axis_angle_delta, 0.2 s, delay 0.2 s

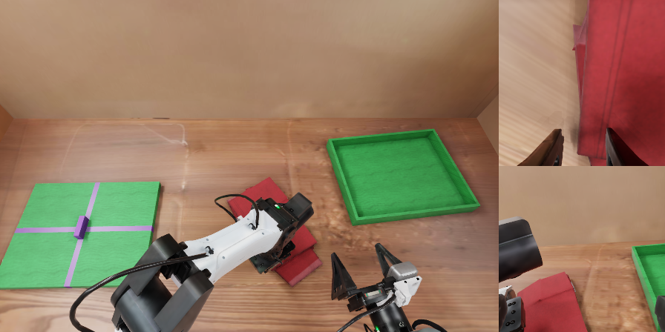R 238 -209 199, 97 24 -2, 24 -96 -17, 97. L 280 -43 26, 0 0 -100, 57 -82 0, 28. Camera 62 5 783, 55 0 -83, -1 -100 0

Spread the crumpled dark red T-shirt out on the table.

right position: 0.0 0.0 0.0
left position: 1.2 -0.1 0.3; rotation: -0.09 -0.09 -0.99 4.6; gripper: 3.0
